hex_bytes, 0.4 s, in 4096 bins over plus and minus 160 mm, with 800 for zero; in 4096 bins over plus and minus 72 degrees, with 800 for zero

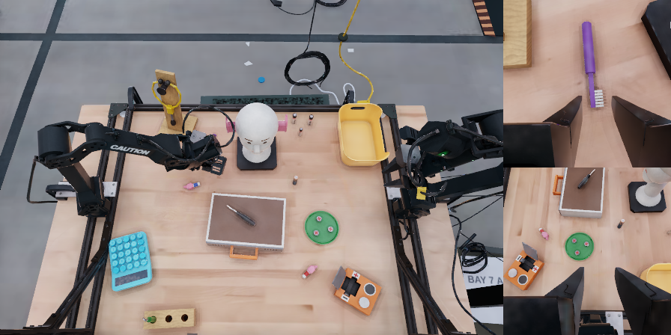R 307 741 301, -54 84 0, 2 1 100, 30. L -165 984 471, 17 87 45, 95 -1 -33, 27. Camera 1031, -1 91 40, 100 1 0

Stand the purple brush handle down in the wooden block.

800800800800800800A0E8C87E388282785D7CCA6A
